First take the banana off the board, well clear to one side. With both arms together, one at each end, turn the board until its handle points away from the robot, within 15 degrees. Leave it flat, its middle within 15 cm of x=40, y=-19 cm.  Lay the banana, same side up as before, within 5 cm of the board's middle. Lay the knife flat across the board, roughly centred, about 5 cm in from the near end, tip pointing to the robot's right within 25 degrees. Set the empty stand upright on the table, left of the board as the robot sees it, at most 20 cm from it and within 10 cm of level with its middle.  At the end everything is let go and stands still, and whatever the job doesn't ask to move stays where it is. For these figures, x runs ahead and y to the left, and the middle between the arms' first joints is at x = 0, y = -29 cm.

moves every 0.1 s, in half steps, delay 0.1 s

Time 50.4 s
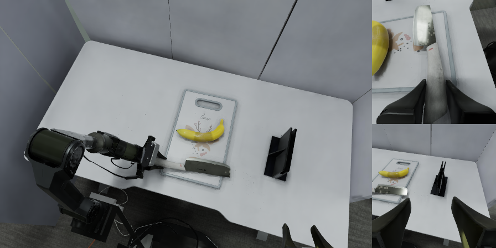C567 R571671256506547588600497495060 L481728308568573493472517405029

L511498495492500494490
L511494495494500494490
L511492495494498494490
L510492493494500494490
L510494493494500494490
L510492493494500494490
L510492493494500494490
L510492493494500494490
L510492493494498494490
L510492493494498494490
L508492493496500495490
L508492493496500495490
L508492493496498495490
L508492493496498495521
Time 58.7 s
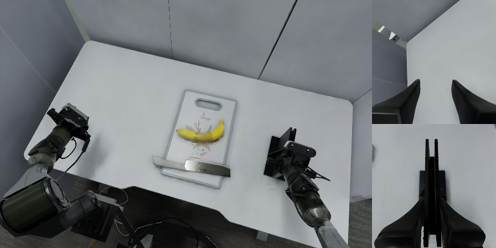C567 R585710310520577561595500469020 L411703347504560580571554455049

R503452501499504496490
R489422504499500496490
R471394513504494499490
R431388521504482501490
R401396525505472503490
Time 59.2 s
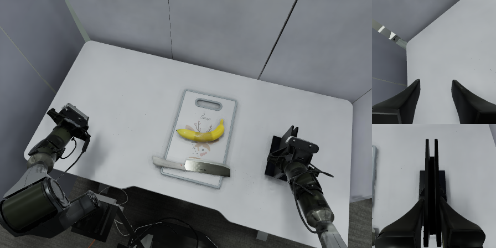C567 R583702310520580557595499468020 L411703347504560580571554455049

R370422528503464501490
R353440531502458499490
R341454535504458499490
R337464536501458497490
R335472537502462499490
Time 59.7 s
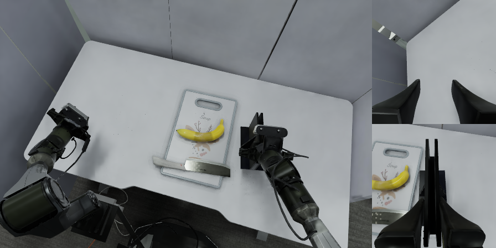C567 R554691316504581559600499495020 L411703347504560580571554455049

R335472537502466499490
R334478537503470501490
R333482535503474501490
R333490535504476501490
R334494533504478501490
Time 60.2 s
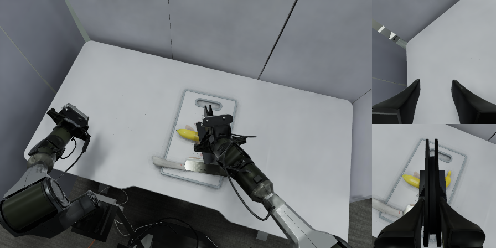C567 R519690322491582556598498519020 L411703347504560580571554455049

R333496535507482502490
R335496537508484504490
R342498537510488505490
R348500537513488507490
R367510537511492507490
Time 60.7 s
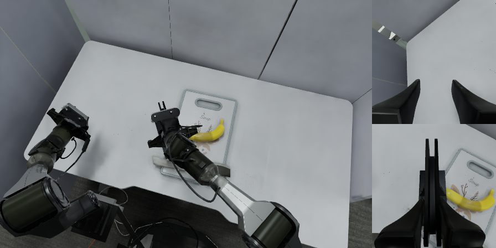C567 R485696329483582555595499531020 L411703347504560580571554455049

R383518541511494507490
R413526542510498505490
R435532539508500504490
R457526530508500504490
R472516523508500504490
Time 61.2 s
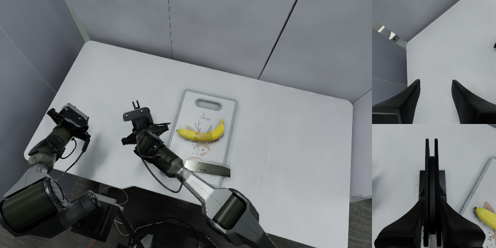C567 R464708336479580556594500535020 L411703347504560580571554455049

R482502516508500504490
R487502510506500505490
R492502507
R493502504
R494502502
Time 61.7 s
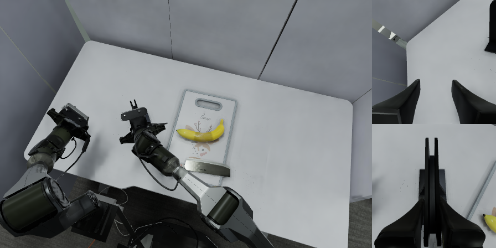C567 R462711338478579558594501535020 L411703347504560580571554455049

hold
hold
hold
R498500501502500499536
R498500501502500499536
R498498501502500499528
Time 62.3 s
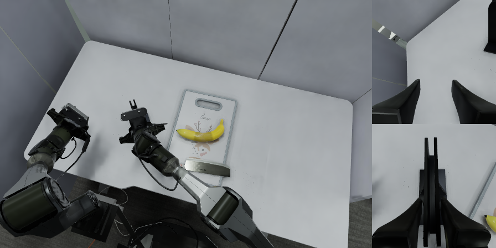C567 R461711338478578558594501534037 L411703347504560580571554455049

R498494501502500499508
R501482496
R505472490
R513448475
R520422462
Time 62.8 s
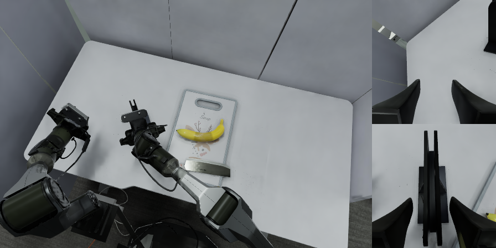C567 R462713337479580557594500534054 L411703347504560580571554455049

R539400444502494499500
R560396429499492496500
R590408418493488492500
R609422407491484490500
R628438408491482490500
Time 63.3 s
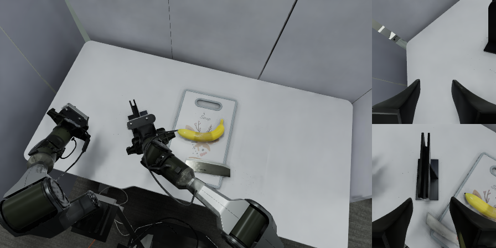C567 R473697323479582554592498539054 L411703347504560580571554455049

R643448414491484492500
R651454428493490498500
R656456435496494501500
R659458438499500504500
R659460440504504507500
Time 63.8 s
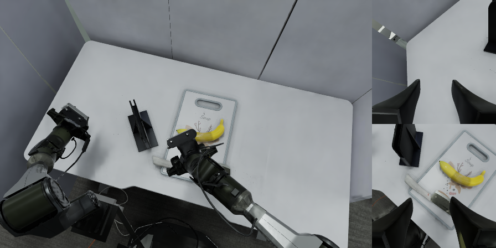C567 R504689306479587546589497546054 L411703347504560580571554455049

R657462440509510510500
R658464442514514512500
R658464442521522512500
R658464442527528513500
R640468446528530510500
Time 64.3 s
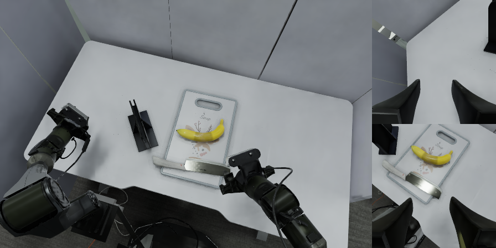C567 R539683293480582554594501535054 L411703347504560580571554455049

R625472451530532508500
R589476462525526505500
R563480474520520502500
R532484488513510500500
R513488496508504500500
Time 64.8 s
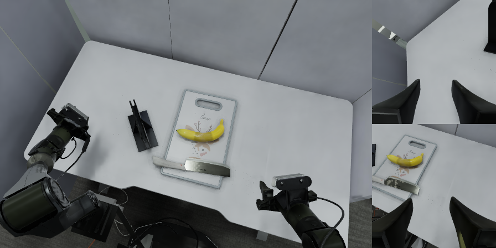C567 R561679285489572568599501515054 L411703347504560580571554455049

R504490499506500500500
R502490499506500500500
R502490499
R500490500
R500488500
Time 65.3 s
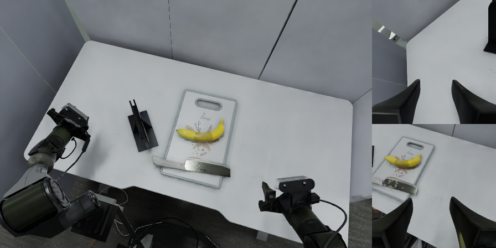C567 R562679284490571569599500514054 L411703347504560580571554455049

R500488500
R498488501
R498488501
R500490500
R500488500
R500488500
R500490500
R500490500
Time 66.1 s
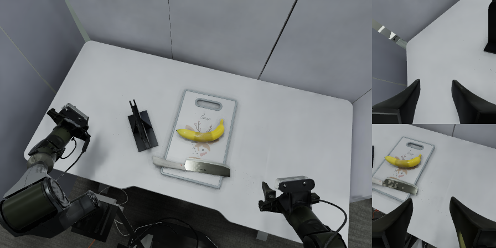C567 R562679284490571569599501514054 L411703347504560580571554455049

R500488500
R500488500
R500488500
R498488501
R500488500
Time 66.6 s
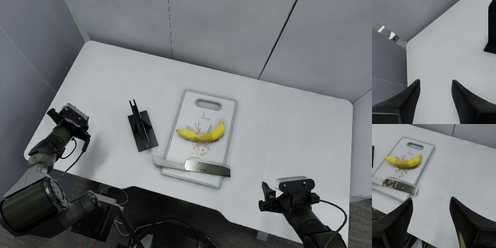C567 R562679284490571569599501514054 L411703347504560580571554455049

R500488500
R500488500
R500490500
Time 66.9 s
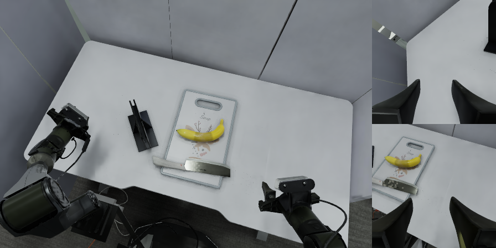C567 R562679284490571569599501514054 L411703347504560580571554455049

done
